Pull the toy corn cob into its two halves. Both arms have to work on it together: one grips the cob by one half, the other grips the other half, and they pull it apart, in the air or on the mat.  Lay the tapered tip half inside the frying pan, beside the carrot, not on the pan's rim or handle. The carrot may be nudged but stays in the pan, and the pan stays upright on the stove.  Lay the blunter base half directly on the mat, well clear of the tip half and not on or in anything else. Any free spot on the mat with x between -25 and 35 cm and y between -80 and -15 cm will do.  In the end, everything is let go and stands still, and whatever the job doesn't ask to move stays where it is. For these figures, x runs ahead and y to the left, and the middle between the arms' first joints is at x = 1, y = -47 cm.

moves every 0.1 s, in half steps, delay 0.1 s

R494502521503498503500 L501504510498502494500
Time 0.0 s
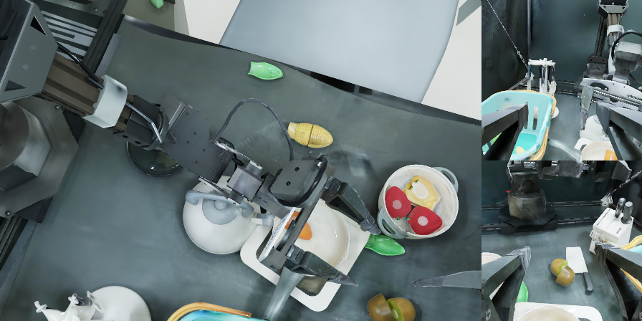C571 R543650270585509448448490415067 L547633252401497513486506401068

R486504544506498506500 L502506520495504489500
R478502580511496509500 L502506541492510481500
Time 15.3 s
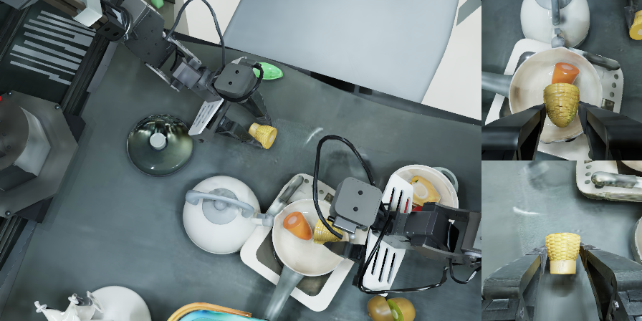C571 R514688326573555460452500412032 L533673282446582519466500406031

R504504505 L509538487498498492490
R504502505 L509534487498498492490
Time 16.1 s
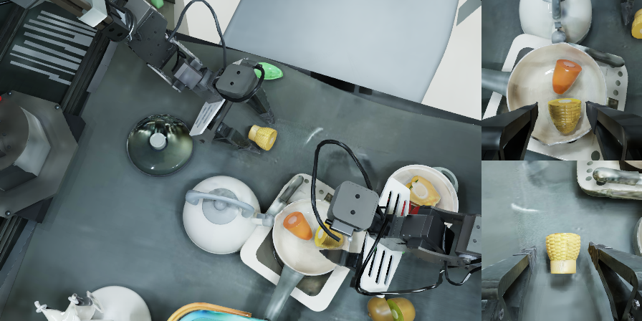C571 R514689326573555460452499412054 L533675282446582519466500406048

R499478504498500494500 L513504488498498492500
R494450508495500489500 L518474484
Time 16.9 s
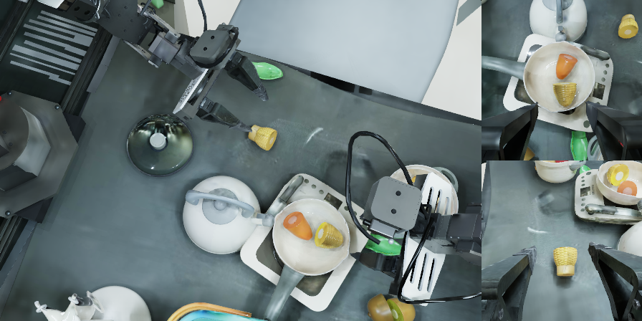C571 R510672330580542456452500412054 L542660279447583519467500406048

R490484501 L510500493
R496494499 L505514494
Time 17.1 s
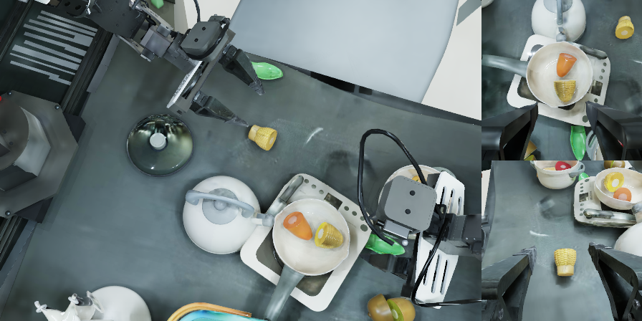C571 R509669330581539456452500412054 L543657278447583519467500406048

R498498501 L505514494
R498498501 L503514495
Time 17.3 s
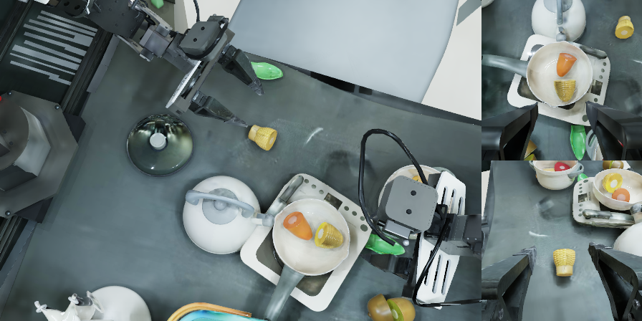C571 R509669330581539456452500412054 L543657278447583519467500406048

L503516495
L503516495
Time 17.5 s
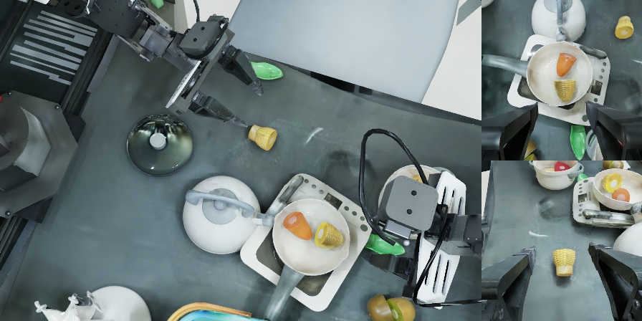C571 R509669330581539456452500412054 L543657278447583519467500406048

L503516495
L503516495
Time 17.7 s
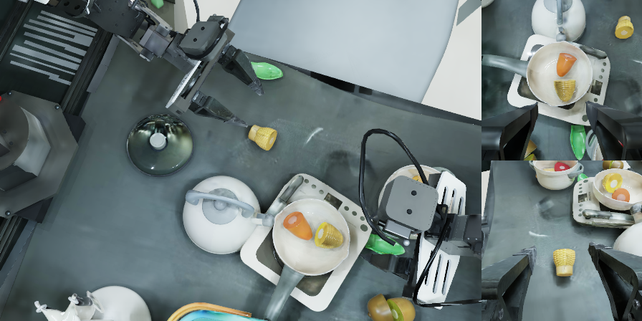C571 R509669330581539456452500412054 L543657278447583519467500406048

L503516495
L502516493
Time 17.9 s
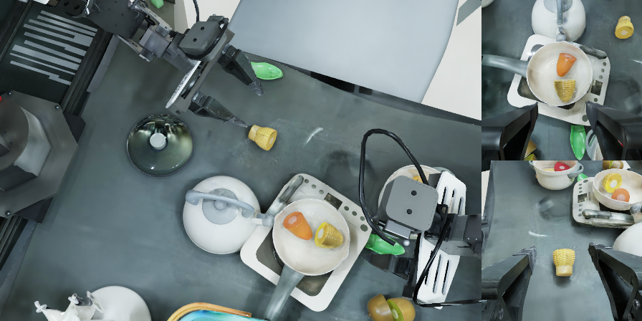C571 R509669330581539456452500412054 L543657278447583519467500406048

L503516495
L503516495
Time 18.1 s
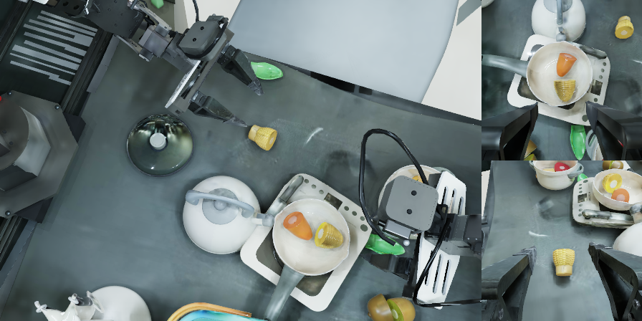C571 R509669330581539456452500412054 L543657278447583519467500406048

L503514495
L503516495
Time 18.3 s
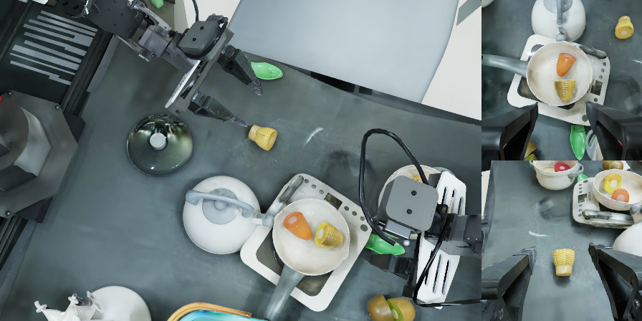C571 R509669330581539456452499412054 L543657278447583519467500406048

L503518495
L503516495
L503518495
L503516495
L502516493
L503516495
L503518495
L503516495
L503516495
L503516495
L503516495
L503516495
L503514495
L503518495
L503516495
L503516495
L503516495
L503516495
done
